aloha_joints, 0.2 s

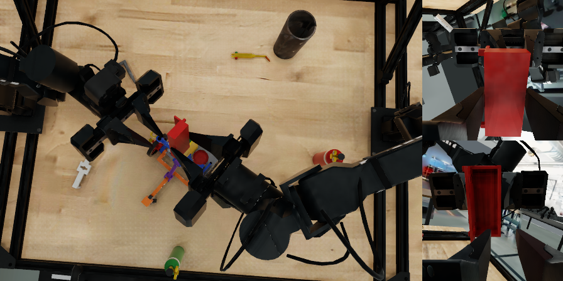R joints 1 85 24 74 33 -23, 89 -82 258, 53 83 18, 78 -56 29, 21. L joints 31 103 77 5 60 -144, 99 -26 282, -53 -83 -19, 77 -56 30, 32. Camera 148 21 756, -12 -1 -99, -7 100 0
[0.534, 1.801, 1.350, 0.083, 1.049, -2.507, 0.40, 0.020, 1.488, 0.415, 1.294, 0.574, -0.410, 0.26]

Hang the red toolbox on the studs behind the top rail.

[0.534, 1.801, 1.350, 0.083, 1.049, -2.507, 0.00, 0.015, 1.505, 0.434, 1.289, 0.569, -0.400, 0.27]
